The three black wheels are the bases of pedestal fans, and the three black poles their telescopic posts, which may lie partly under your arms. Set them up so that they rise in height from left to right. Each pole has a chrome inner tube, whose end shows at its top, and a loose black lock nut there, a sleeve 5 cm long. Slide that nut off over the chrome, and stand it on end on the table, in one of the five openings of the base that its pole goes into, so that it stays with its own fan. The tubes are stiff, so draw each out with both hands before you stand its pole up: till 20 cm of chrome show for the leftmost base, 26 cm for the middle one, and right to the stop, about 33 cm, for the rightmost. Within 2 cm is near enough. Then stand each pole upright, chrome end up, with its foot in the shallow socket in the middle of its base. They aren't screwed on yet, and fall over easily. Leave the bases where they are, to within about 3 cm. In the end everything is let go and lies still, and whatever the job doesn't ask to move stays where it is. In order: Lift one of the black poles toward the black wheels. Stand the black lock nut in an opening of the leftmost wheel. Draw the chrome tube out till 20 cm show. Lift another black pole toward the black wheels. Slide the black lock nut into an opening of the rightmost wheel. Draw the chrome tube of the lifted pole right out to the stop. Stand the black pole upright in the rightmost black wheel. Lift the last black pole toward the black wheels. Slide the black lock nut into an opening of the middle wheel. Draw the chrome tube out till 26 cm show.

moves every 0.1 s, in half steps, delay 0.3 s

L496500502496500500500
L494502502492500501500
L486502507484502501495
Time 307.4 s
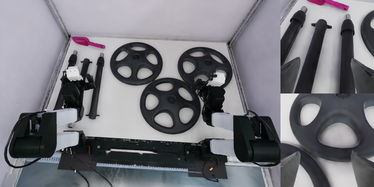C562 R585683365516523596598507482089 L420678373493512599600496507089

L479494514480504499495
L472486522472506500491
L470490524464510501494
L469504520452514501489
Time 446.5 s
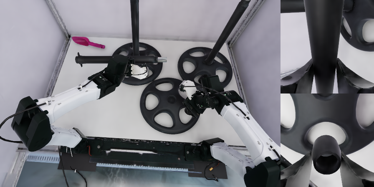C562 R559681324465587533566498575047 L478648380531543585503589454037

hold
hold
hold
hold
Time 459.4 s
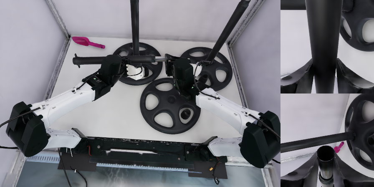C562 R537644378504528596507596471024 L474648379536542583505588453037

R583506490498508494490 L430514509499490508490
R577506488498508494490 L436512509499490508490
R559508490498508494490 L448512508499490508490
R551512488498510496490 L452514505499490508490
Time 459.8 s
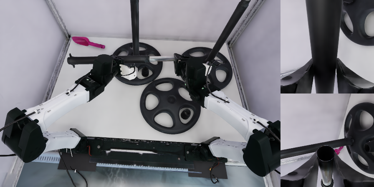C562 R547643378504528596507596472024 L467648380537541583505589454037

R547514489496510496490 L454516505497490508490
R547514489496510496490 L452516505497490508490
R549510490498510496490 L452514507499490508490
R549512488498510496490 L452514505497490508490
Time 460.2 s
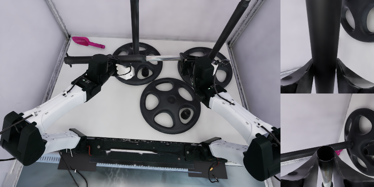C562 R552642378504528596507596472024 L464648380537541583505589454037

R549514488496510496490 L452516505497490508490
R547512489498510496490 L454514505497490508490
R539512489498510494490 L456514505497490508490
R533514490496510496490 L460516503497488508490
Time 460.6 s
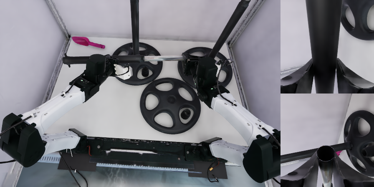C562 R555642378504527596507596472024 L462648380537541583505589454037

R529514490496508496490 L464516503497488508490
R529514492496508496490 L464516503497488508490
R529514492496510494490 L464516505497488508490
R527514490496510494490 L464516505497488508490
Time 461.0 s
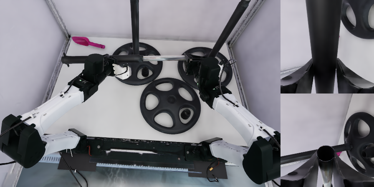C562 R556641378504527596507596472024 L461648380537541583505589455037

R525514490498510494490 L466516504497488508490
R524512494498510496490 L468512504497488508490
R518510497498508496490 L472510504498490506490
R514506501498506494490 L478508504498490504490
